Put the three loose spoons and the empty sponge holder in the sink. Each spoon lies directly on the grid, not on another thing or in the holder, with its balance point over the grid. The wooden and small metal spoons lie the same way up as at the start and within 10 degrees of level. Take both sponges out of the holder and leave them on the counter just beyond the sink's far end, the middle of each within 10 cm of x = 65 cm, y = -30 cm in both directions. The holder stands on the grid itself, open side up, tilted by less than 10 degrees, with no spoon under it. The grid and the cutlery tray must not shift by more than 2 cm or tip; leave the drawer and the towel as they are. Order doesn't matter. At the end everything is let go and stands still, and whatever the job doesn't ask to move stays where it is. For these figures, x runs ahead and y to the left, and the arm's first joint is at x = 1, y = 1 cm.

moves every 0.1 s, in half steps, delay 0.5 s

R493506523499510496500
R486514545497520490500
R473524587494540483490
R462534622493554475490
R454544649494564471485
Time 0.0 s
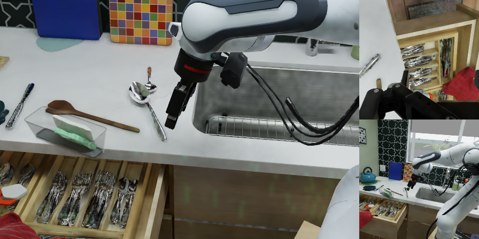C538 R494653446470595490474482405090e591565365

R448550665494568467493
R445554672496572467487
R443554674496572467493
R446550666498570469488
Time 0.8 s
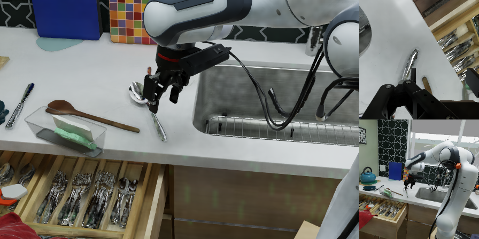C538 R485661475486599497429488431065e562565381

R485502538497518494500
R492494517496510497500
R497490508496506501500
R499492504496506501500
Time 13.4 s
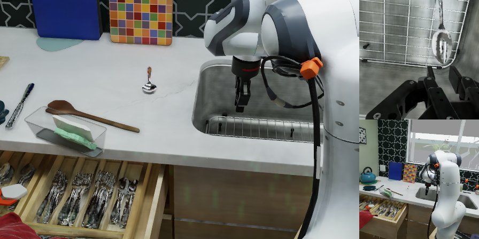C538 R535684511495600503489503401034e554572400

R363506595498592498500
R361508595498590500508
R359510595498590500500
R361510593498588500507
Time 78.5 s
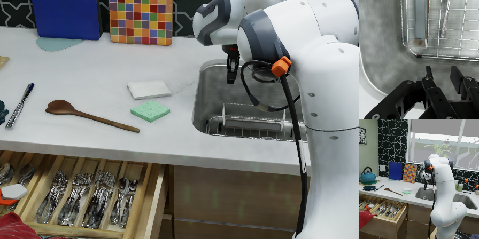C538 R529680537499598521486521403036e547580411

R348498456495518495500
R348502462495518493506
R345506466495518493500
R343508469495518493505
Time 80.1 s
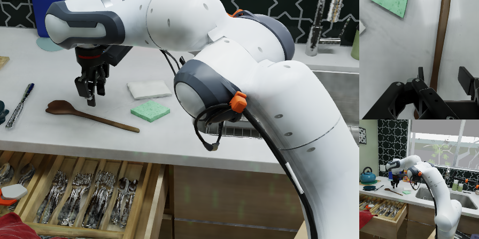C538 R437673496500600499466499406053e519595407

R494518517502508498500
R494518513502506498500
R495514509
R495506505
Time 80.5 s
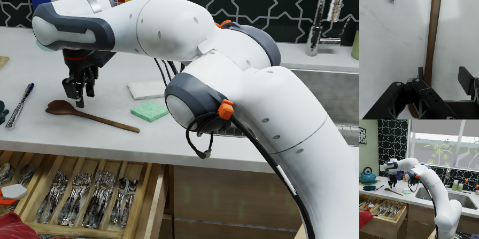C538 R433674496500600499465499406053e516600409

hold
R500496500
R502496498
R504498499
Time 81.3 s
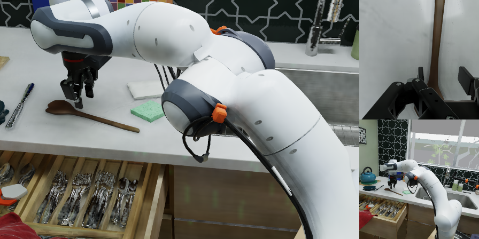C538 R432676499501600500462500408053e515604411

R504498497
R504498499
R504498499
R504498499
R504498499
R503498496
R503498496
R503498496
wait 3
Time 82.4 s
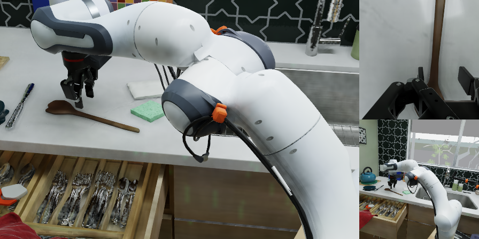C538 R432676499501600500462500408053e515604411

hold
hold
hold
R496506503
R493510505
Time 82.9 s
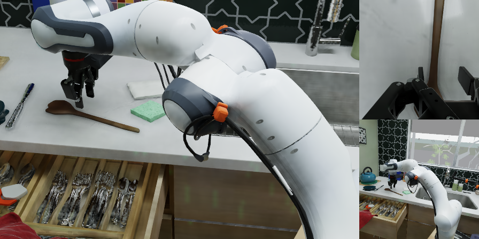C538 R433676498501600500462500408053e515603411

R491514507
R489518509502502500492
R488522513502502500492
R488524515502502500494
R486528516
R484528518
R482526518
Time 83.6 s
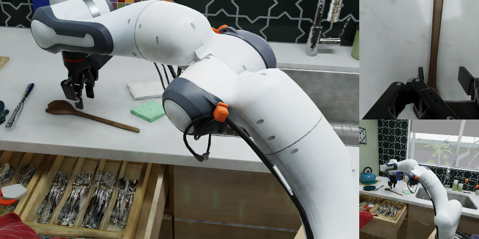C538 R433676498501600499462500408051e515603411

R479526519
R479528521
R479526521
R479526521
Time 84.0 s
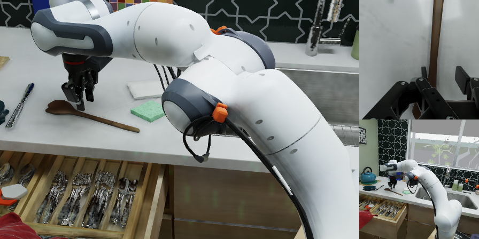C538 R433678498502600498462499408045e515604411

R479526519
R481526520503502504500
R481526520503502504500
R482528518
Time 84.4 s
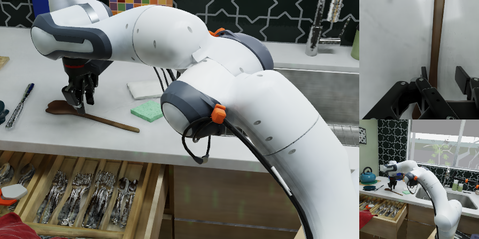C538 R433681498502600498462499407045e514605411

R484526518
R484528516
R486530516
R486526514
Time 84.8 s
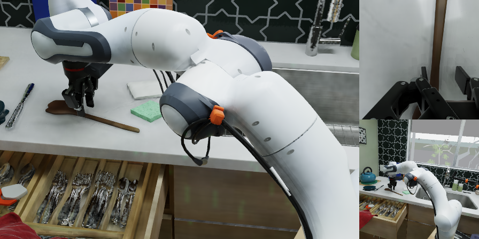C538 R432683498502600499462500407045e514606412

R486526514
R486528514
R486524512
R486526512
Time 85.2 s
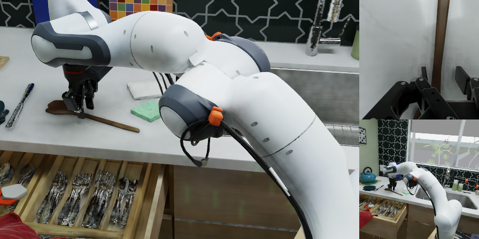C538 R432686499502600499462500407045e513607412

R486528512
R486524512
R486526512
R500500500500500500500
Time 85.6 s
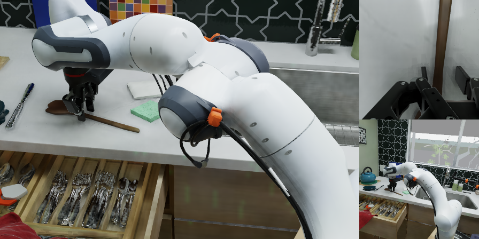C538 R432688499502600499462500407045e513608412

hold
hold
hold
R500498500500500500460
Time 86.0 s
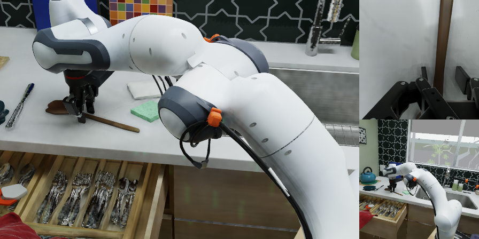C538 R432689499502600499462500407045e513608412

R500496500500500500460
R500496500500500500460
R500500500500500500468
R502486500500500500478
R502472500500500500485
R502444500500500500485
R500422500500500500485
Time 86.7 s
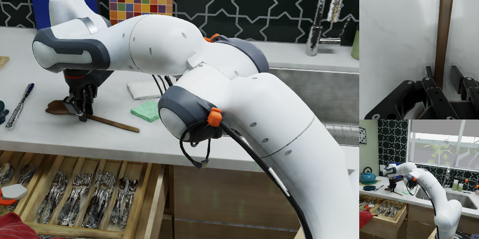C538 R432688499502600499462500407022e513608412

R499434504
R499456508
R499482510
R498498512
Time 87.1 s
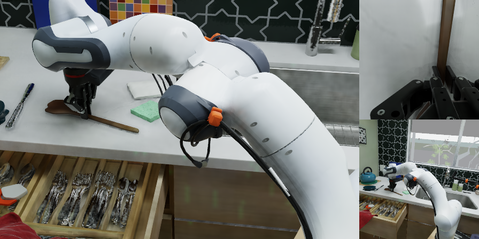C538 R432686498502600499462500407015e513607412

R498502512
R498502512
R496502512
R494502511
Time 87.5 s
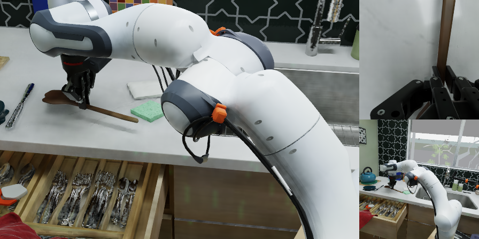C538 R432678497501600499462499407015e514604411

R495502509
R495504505
R497502504
hold
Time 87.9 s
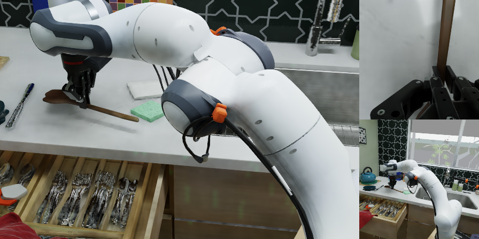C538 R432677498502600499462499407015e514605411

hold
hold
hold
hold
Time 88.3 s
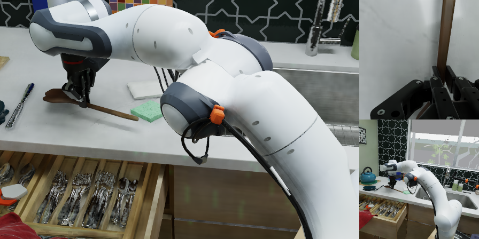C538 R432678499502600499463500407015e514606412

hold
R526500501
R550498506500496500490
R597498513498494500490
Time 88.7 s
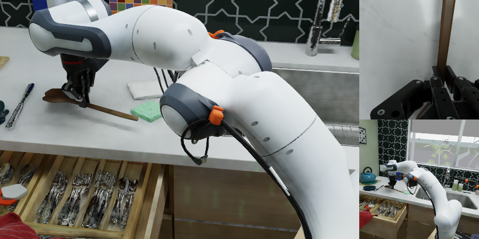C538 R432678499502600500462500407015e514606412

R635494516498488502490
R664492513497486504490
R679490507497484504490
R684490498497482504490
R683492490497480506490
R679496487497480506490
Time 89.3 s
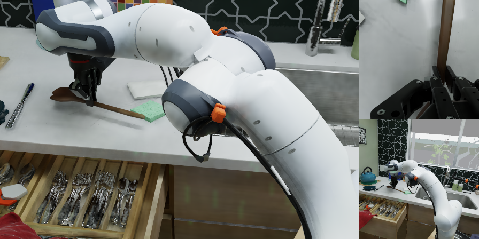C538 R441679504504600500462502407015e517602412

R677498489499480506490
R675498490499480506490
R672498494501480506490
R670496496501480506490
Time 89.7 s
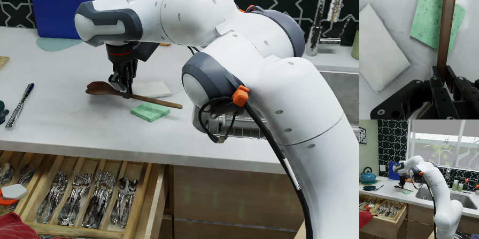C538 R467677511505600500467501406015e527590410

R667496500501480506490
R665496501501480506490
R663496503503482506490
R660502507503482506490
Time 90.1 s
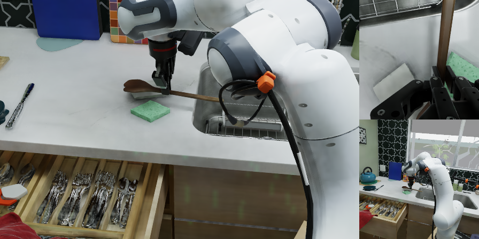C538 R494677514505600499473500404015e537581407

R658506507503480506490
R642542506503482506490
R626574506503484506490
R585618501503488506490
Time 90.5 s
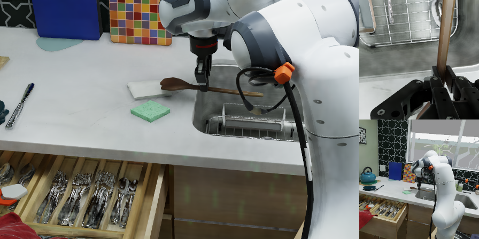C538 R521676518505600498479499402015e546577406

R548652500503490506490
R516674500503492504490
R498684500503494504490
R490684501503494504490
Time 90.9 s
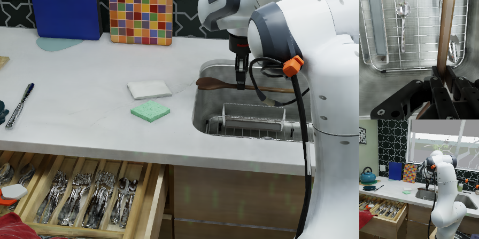C538 R547680520505600498485499401015e551576408

R492678503505496507490
R495654505505496507490
R499630506505496507490
R501596508505496505490
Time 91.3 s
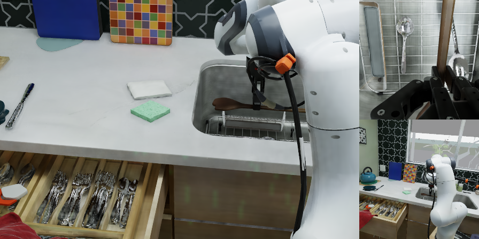C538 R554702520505600498487498401015e550582415

R498572512505498505490
R494550513505498507490
R492538513505498507490
R494522513505496507490
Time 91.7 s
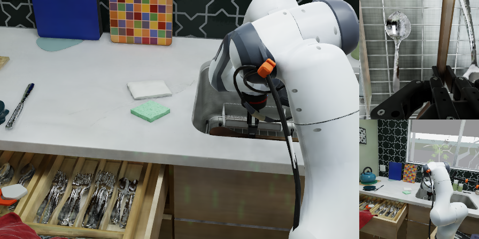C538 R553728519505600497488498401015e546592425

R496512512505496507490
R497504510505498507490
R497500510505498507490
R495500507505498505490
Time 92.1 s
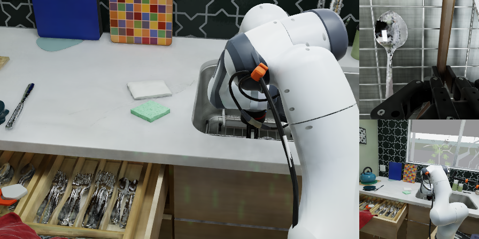C538 R553738519505600497488498401015e545597429

R495502505505498505490
R496502503503498504490
hold
hold
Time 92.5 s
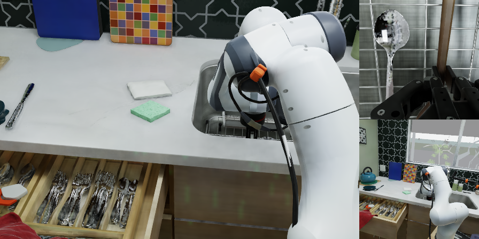C538 R553739520504600497488498401015e545599430

hold
R501500496
R501500496
R501500496
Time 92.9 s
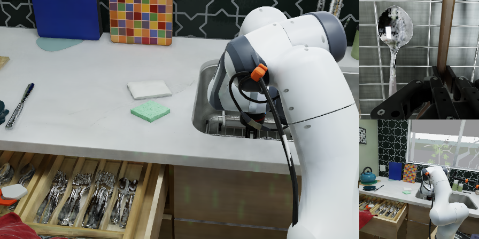C538 R553740521502600499489500401015e545599431

R501500496
hold
hold
hold
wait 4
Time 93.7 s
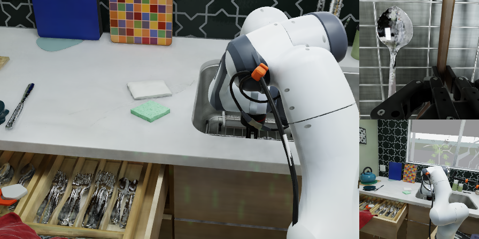C538 R553740520502600499489500401015e546599431

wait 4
R498496500500500500516
R498496500500500500516
R498496500500500500516
R498496498500500500515
R500470498500500500505
R500446498
R503400496
R503362490
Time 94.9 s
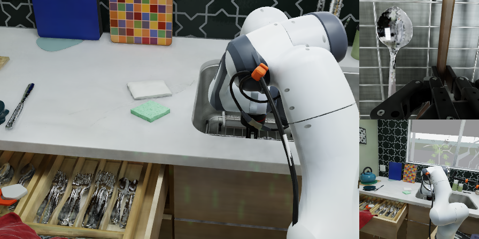C538 R553740520502600499489500401026e546599430

R506330487
R508314483
R510310483496502497500
R512314483497504496500
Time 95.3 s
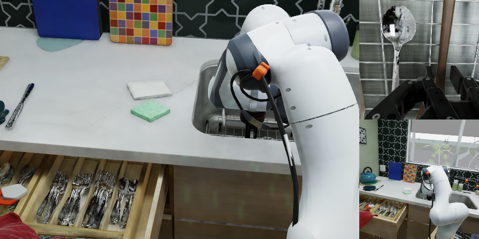C538 R552735522501600501489501401031e546595428

R514322488497504496528
R515326494495504495528
R517354506495504495540
R520380517497506496540
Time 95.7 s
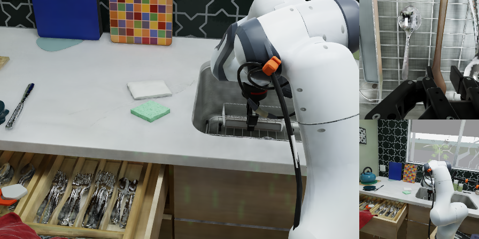C538 R551708523500600502491502400031e549585418

R522430517497506494537
R521470513495506491527
R519496509495506489518
R517504508495506489509
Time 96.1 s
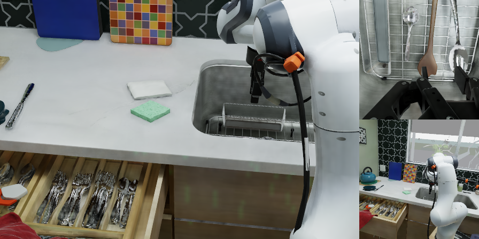C538 R551682522497600501492501400053e555576409

R517504510495506489500
R517504510495506489500
R515504512497504492500
R511502511499502494500
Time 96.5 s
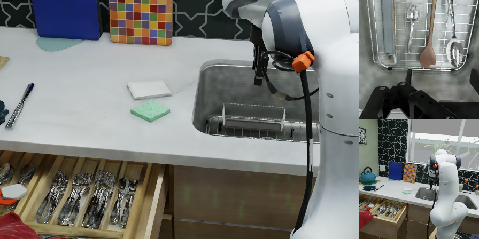C538 R552672523496600502491501400089e557574406

R507502509
R505500505
hold
hold
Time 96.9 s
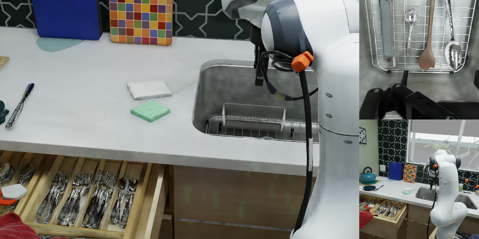C538 R553673523499600500490500401089e556574407

hold
hold
R499498496
R499498496
